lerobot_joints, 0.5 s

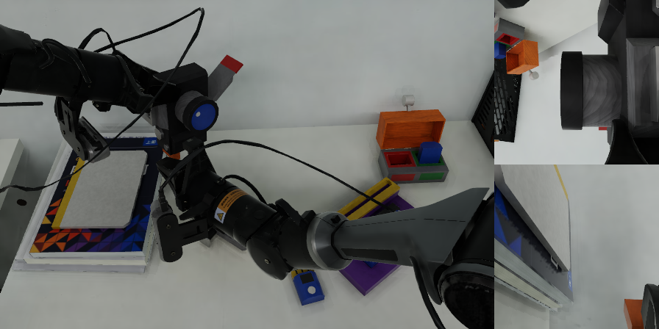R joints 50 130 -80 4 -41 -83, 413 167 138, 68 72 -11, 20 -4 98, 0. L joints 0 102 -86 -58 52 -103, 467 159 237, 51 -65 -57, 76 65 -5, 38. Camera 6 29 581, 67 3 -74, 0 -100 -4
{"right_j1.pos": 49.7, "right_j2.pos": 130.4, "right_j3.pos": -79.9, "right_j4.pos": 3.5, "right_j5.pos": -40.8, "right_j6.pos": -83.2, "right_grip.pos": 0, "left_j1.pos": 0.4, "left_j2.pos": 102.4, "left_j3.pos": -85.6, "left_j4.pos": -57.6, "left_j5.pos": 52.2, "left_j6.pos": -103.4, "left_grip.pos": 38}

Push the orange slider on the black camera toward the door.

{"right_j1.pos": 49.6, "right_j2.pos": 133.8, "right_j3.pos": -86.2, "right_j4.pos": 5.1, "right_j5.pos": -37.2, "right_j6.pos": -84.5, "right_grip.pos": 0, "left_j1.pos": 0.4, "left_j2.pos": 102.4, "left_j3.pos": -85.6, "left_j4.pos": -57.6, "left_j5.pos": 52.2, "left_j6.pos": -103.4, "left_grip.pos": 22}
